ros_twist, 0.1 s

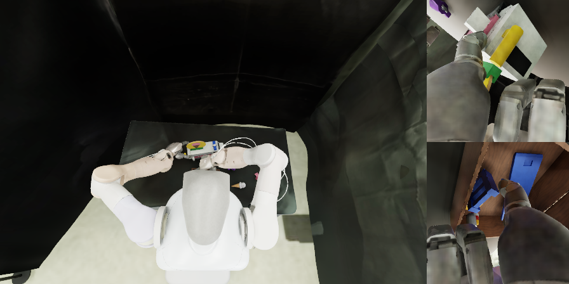R 331 11 50, -13 2 -99, -34 -94 2, 58, tips -54 -63 202, -50 -134 201, -22 -78 98, -3 -80 91, 16 -86 80. L 467 131 81, 9 -58 -81, 98 18 -2, 73, tips -54 57 198, -54 146 198, -25 78 97, -3 80 94, 15 86 83. Camera -11 -22 1219, 44 -1 -90, 1 -100 2

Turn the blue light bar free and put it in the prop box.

right_twist: {linear: {x: 0.073, y: -0.026, z: 0.153}, angular: {x: 0.06, y: -0.30, z: 0.11}}
right_gripper: {position: 0.060}
right_thumb: {thumb_x: 0.000, thumb_y: 0.000, thumb_z: 0.000}
right_index: {index_x: 0.000, index_y: 0.000, index_z: 0.000}
right_middle: {middle_x: 0.000, middle_y: 0.000, middle_z: 0.000}
right_ring: {ring_x: 0.000, ring_y: 0.000, ring_z: 0.000}
right_little: {little_x: 0.000, little_y: 0.000, little_z: 0.000}
left_twist: {linear: {x: 0.000, y: 0.000, z: 0.000}, angular: {x: 0.00, y: 0.00, z: 0.00}}
left_gripper: {position: 0.054}
left_thumb: {thumb_x: 0.000, thumb_y: 0.000, thumb_z: 0.000}
left_index: {index_x: 0.000, index_y: 0.000, index_z: 0.000}
left_middle: {middle_x: 0.000, middle_y: 0.000, middle_z: 0.000}
left_ring: {ring_x: 0.000, ring_y: 0.000, ring_z: 0.000}
left_little: {little_x: 0.000, little_y: 0.000, little_z: 0.000}
